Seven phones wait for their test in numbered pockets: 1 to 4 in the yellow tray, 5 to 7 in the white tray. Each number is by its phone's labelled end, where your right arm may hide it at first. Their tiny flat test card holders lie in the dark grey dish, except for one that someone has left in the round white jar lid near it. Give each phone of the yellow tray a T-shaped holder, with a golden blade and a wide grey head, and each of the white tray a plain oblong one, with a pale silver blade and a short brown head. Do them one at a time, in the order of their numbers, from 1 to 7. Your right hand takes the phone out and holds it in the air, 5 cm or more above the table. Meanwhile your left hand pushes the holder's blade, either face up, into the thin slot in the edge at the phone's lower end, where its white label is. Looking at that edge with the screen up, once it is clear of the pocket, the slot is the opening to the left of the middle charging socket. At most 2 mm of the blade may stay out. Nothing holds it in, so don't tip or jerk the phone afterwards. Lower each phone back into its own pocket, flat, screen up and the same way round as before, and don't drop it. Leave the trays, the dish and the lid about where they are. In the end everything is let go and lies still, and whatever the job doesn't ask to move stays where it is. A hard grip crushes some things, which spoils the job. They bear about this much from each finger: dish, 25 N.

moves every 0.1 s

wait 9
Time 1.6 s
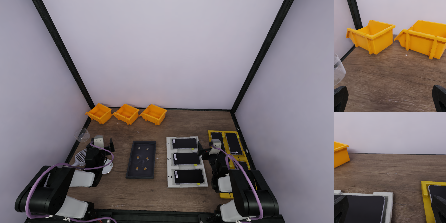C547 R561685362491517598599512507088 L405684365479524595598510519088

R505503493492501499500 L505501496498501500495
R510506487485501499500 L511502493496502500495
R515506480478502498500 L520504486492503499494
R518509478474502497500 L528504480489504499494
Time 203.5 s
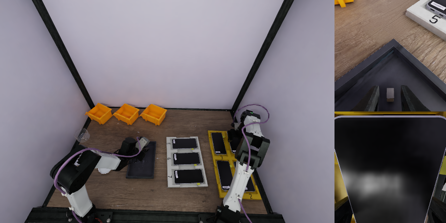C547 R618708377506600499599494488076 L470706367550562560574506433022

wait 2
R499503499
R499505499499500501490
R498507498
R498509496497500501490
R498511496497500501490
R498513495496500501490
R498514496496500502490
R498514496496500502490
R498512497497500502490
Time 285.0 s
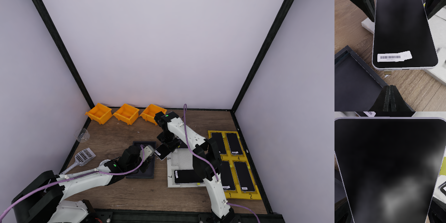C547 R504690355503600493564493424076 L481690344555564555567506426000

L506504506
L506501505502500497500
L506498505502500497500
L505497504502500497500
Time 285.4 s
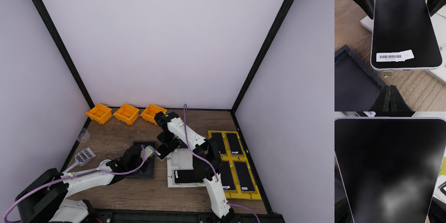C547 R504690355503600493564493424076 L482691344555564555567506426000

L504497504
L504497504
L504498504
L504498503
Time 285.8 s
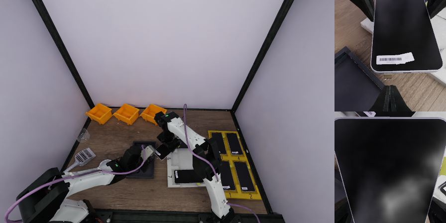C547 R504690355503600493564493424076 L482691345555563555567506426000

L503498502
L502497501
L501498500
hold
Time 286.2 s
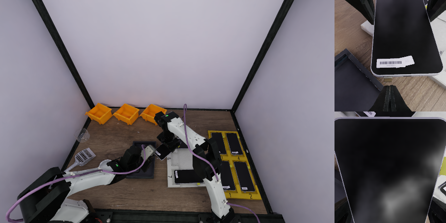C547 R504690355503600493564493424076 L483691345556562556567507426000

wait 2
R498500498500499500490
R495500497
R494500496
R493500495500498500490
R493500495
R493500496
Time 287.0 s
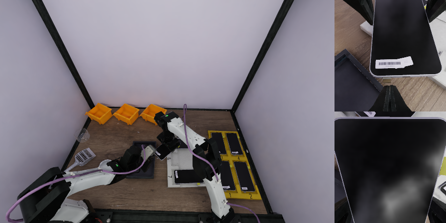C547 R504690355503600493564493424076 L483691345556561555567506426000

R493500496
R495500497
R495500497
R495500497
R495500498
R496500498
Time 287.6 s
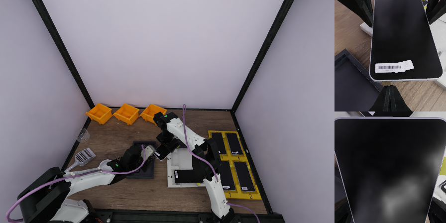C547 R503690354504600494565493424076 L483691345556562555567506426000

R497500499
R497500499
R497500499
R497500499
R498500499
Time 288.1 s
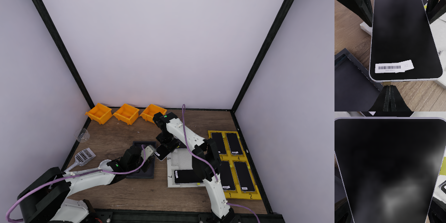C547 R503690354504600494565493424076 L483691345556562555567506426000

hold
hold
hold
L500499500501500500507
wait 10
R509503498500506501490 L490501495501501501500
R518506497500512501490 L480502488501502502500
R526508495500517501490 L467504488501502503500
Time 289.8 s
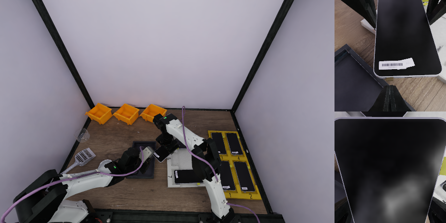C547 R503694352503599490563490423076 L479691343556561556567507426000

R531501498503520500490 L458505494502503504500
R533492504506521501490 L454510498501504505500
R525487508508517501490 L468514496498505506500
R524490507507516501490 L470517492497507506500
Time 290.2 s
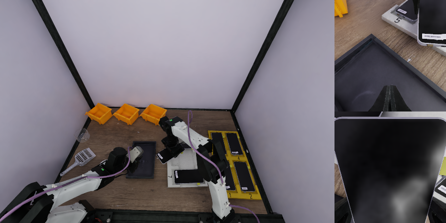C547 R509696350501599489551490415076 L466690345554559560569511428000

R525495505506517500490 L470516491497508506500
R531499502505518499490 L460518491497508506500
R528497503505516499490 L467515492497506506500
R528495504505516499490 L471515490497508505500
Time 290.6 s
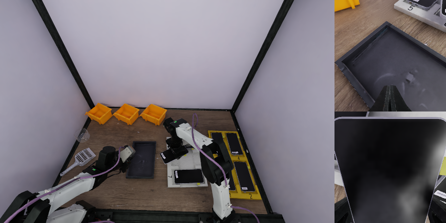C547 R514698349500599490539490408076 L454692346551560561567515428000

R527494503506517499490 L471517488497510505500
R530497501505519499490 L463519489496509505500
R527496502505516499490 L470517489496508504500
R528496502505516499490 L475515487496510503500
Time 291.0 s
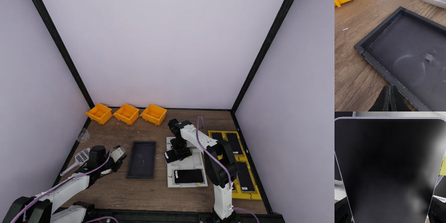C547 R519699348499600491526491404076 L442695347549562561566519427000

R528497502505517499490 L475515486496511503500
R532499501505519499490 L467517487496510503500
R528497501504516499490 L474515488495508502500
R527500502504516499490 L479513488496510501500
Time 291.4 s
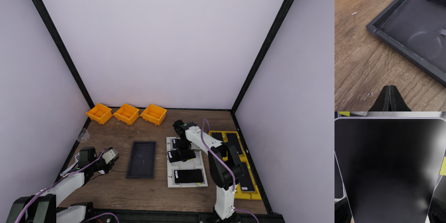C547 R525700348497600492513492401076 L430698346547565560564522426000

R524501502504516499490 L483508491497511500500
R524504500504516499490 L480505494498510500500
R523502500504514498490 L483502497499508499500
R519504501504510498490 L491502496498509498500
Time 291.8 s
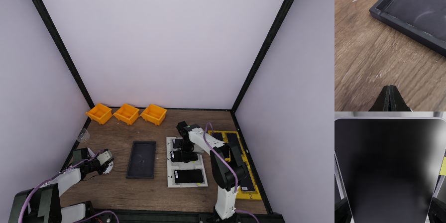C547 R528703347496600492502492400076 L423701345547567558560524424000

R515505503504507498490 L497504494496508496500
R513507503504505498490 L497506494495506495500
R514507503504504498490 L498504494495505495500
R514507502503504498490 L499503495496504495500
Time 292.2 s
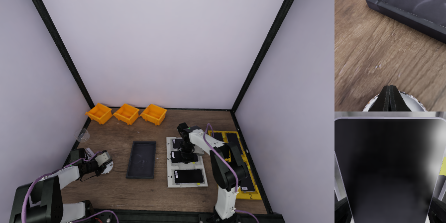C547 R529705347496600494500494400076 L420704344548568555558522421000

R514505502503504498490 L501500497496504495500
R513504502503504497490 L503501497495503494500
R513506502502504497490 L504502496494502493500
R513507501502503497490 L504503495494502492500
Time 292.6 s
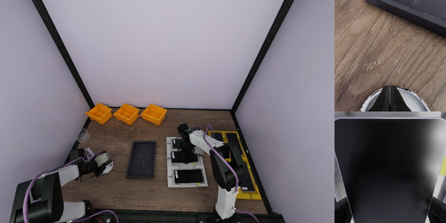C547 R529706348495600495499495400076 L419706343549569553557521421000

R513506500501503497490 L505501495494502493500
R513505499501503497490 L505499496495502493500
R513504499501503497490 L506497497496502494500
R513503499501503497490 L505496498497502494500
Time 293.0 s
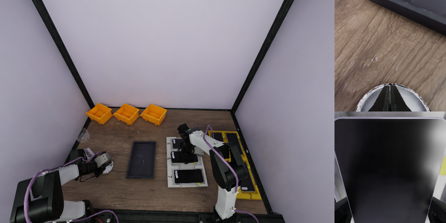C547 R529707348495600496499496400076 L419707343549570552558519420000

R514503499500503497490 L505496498497502494500
R513502499500503497490 L505496498497502494500
R512501500501503497490 L505497498497502495500
R508500500501502497490 L504498497497501496500
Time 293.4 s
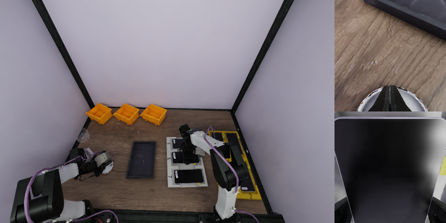C547 R531708347495600495497495400076 L419706343552569551557516420000

R505499500 L503500497498501497500
R503497502 L502500498
R502496502
R501496502
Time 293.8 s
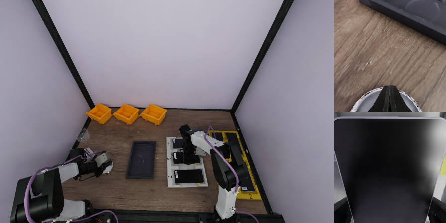C547 R532709347497600495496495400076 L420706342554568549557513419000

R500497501
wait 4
R499500502
R500500504
R500503503
R500505502499500500490
R501507501498500499490
R501509500497500499490
R501511500497500499490
R501513499496500498490
R502515499496500498490
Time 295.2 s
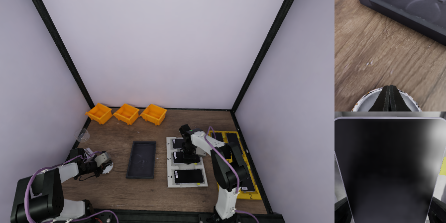C547 R532708348498600496496496400076 L420706342554568549557513419000

R502516498495500498490
R502515498495500498490
R501514499496500498490
R501512499496500499490
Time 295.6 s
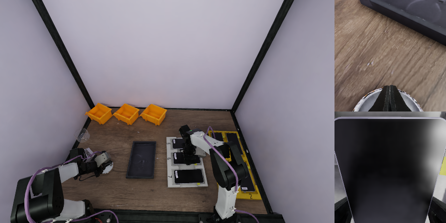C547 R532710347498600495496494400076 L420706342554568549557513419000

R501511499497500499490
R501511500497500499490
R501511499497500499490
R501510499497500499490
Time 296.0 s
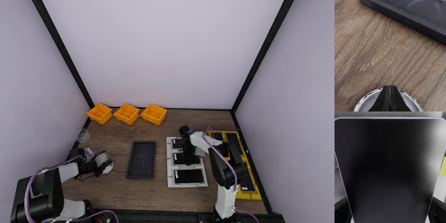C547 R532711347499600493496493400076 L420706342554568549557513419000

R500505500
R500501501
R500501502
R500500502 L500501500500500500522
R500499502 L500501499500500500522
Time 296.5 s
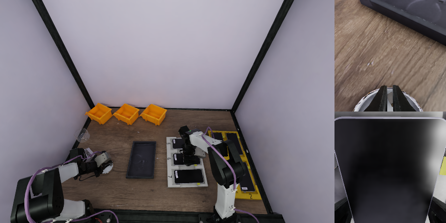C547 R533712347499600492496492400076 L420706342554568549557513419013

R500500501500500500514 L500500500500500500516
R500500501500500500513 L500501499
R500500501500500500512
hold
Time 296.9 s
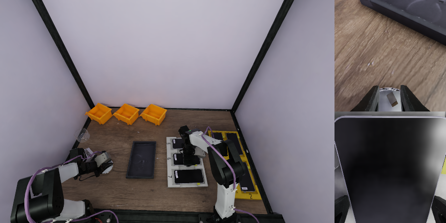C547 R532712347499600492496492400087 L420706342554568549557514419021

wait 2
R500487500
R500475500
R500467493
R502463482501500501500
